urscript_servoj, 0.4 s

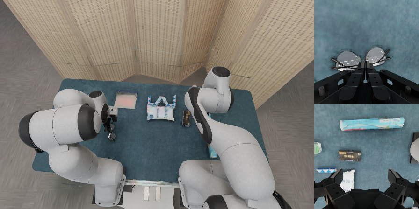R joints -1 -40 0 -154 0 113 46, 324 -254 296, -4 1 -100, -100 3 4, 85. L joints -5 0 14 -163 0 148 45, 292 296 43, -25 -4 -97, -95 -16 26, 1. Camera -94 -18 1147, 47 0 -88, 3 -100 1
servoj([-0.0112, -0.6922, -0.0073, -2.6951, 0.0052, 1.9655, 0.7956]) # right
rq_move(0) # right
servoj([-0.0946, 0.0060, 0.2448, -2.8381, -0.0063, 2.5848, 0.7834]) # left
rq_move(251) # left

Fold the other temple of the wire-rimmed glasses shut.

servoj([-0.0560, -0.2132, 0.2873, -2.8089, 0.1020, 2.3408, 0.7711]) # left
rq_move(131) # left
